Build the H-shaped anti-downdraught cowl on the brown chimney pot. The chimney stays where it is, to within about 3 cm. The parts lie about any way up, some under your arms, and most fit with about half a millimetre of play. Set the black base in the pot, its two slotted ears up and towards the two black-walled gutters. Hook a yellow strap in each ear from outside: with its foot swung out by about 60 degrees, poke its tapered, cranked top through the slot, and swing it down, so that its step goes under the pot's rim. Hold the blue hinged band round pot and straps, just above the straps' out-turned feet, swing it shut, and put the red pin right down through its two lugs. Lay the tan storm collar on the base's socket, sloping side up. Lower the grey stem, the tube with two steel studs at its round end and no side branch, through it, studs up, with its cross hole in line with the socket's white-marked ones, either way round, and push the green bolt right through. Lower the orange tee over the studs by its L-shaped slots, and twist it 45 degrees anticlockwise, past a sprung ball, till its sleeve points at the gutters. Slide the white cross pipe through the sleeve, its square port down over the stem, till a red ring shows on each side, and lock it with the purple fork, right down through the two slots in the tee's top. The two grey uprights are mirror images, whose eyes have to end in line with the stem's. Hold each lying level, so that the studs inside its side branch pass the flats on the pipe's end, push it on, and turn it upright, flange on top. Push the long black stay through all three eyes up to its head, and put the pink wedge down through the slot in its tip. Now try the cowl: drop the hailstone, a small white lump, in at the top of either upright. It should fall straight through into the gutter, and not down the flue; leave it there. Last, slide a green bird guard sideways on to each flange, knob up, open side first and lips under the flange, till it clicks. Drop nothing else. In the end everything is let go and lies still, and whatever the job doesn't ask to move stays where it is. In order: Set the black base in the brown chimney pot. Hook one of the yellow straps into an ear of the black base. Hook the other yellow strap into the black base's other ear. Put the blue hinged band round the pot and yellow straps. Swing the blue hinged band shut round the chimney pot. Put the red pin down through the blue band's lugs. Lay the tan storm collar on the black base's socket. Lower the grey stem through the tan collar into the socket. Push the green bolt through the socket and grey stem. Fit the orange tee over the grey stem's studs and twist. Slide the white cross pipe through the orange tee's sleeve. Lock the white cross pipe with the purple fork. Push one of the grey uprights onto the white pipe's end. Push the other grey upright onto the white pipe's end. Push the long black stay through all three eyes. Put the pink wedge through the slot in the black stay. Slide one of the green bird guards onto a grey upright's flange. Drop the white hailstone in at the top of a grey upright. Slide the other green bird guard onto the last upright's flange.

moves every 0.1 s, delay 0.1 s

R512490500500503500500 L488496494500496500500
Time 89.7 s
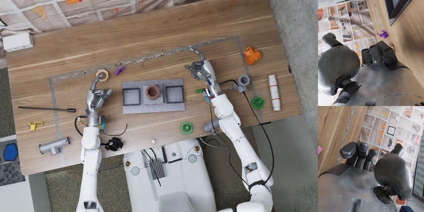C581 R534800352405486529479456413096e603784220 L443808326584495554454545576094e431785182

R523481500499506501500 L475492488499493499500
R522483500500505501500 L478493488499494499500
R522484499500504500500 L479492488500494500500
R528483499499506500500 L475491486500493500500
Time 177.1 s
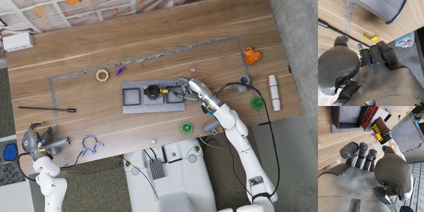C581 R519807320408540500499498400025e607787206 L362826278512592536403502525034e410764151

L479503499497494501500
L474505498496493501500
L472504498495492502500
L477503499496494502500
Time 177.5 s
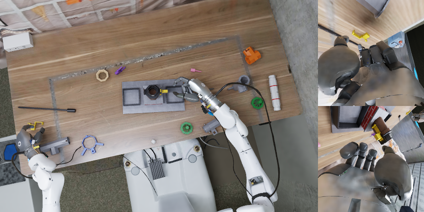C581 R519807320408540500499498400025e607787206 L352828277507594532401502515034e409764156

L486502500498496501500
L488502499498497501500
L489502499498497501500
L489502499498497501500
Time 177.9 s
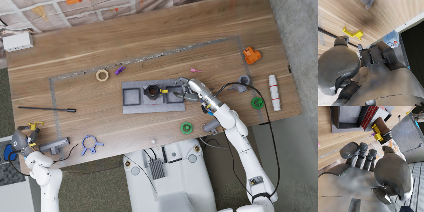C581 R519807320408540500499498400025e607787206 L346830276503596529400501509034e408764161

L491501500
L492501500499498500500
L492500499498498500500
L492500500498498501500
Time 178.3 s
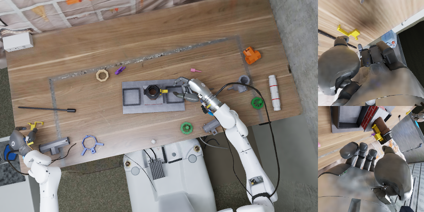C581 R519807320408540500499498400025e607787206 L343830276502596527400501506034e407765163

L492500500
L496500500
L498499500
hold
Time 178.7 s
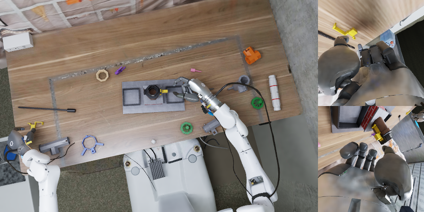C581 R519807320408540500499498400025e607787206 L341831275501597526400500504034e407764165

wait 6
L500509502
L501517504501499500500
L503516502
L503515501
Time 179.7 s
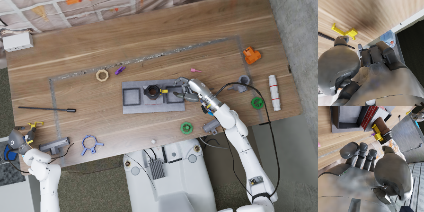C581 R519807320408540500499498400025e607787206 L341834277501596527400500504034e408766166

L500511503
L501512502
L501511501
L500509501
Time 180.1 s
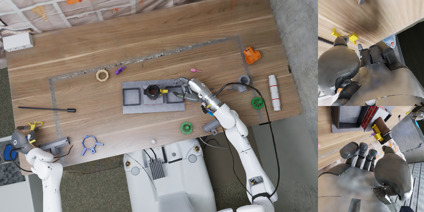C581 R519807320408540500499498400025e607787206 L341838277501596527400500504034e409768168

L501509501
L501506501
L501507501
L500508501
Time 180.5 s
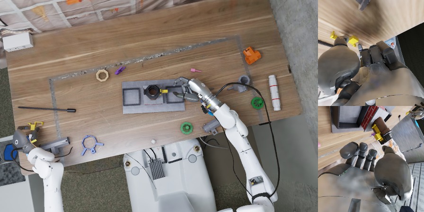C581 R519807320408540500499498400025e607787206 L341841278501596527400500504034e410769169

L501507500
L501504500
hold
hold
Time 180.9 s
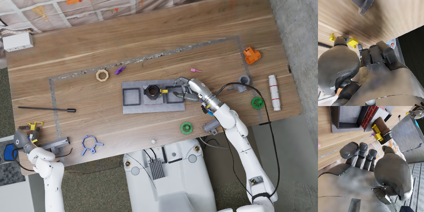C581 R519807320408540500499498400025e607787206 L341842278501596527400500504034e411769170

hold
L501501500500500500465
L500500500500500500465
L500500500500500500486
L500500500500500500486
